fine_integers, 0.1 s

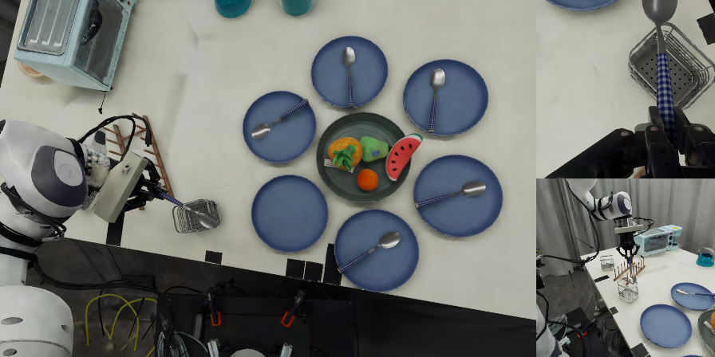R 489 168 199, -18 -33 -93, -86 51 -2, 15. Camera 421 -205 926, 13 15 -98, -2 -99 -15
48943,16840,19906,13773,-24421,2901,1456

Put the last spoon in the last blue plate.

49048,13543,18862,14051,-24104,2967,6
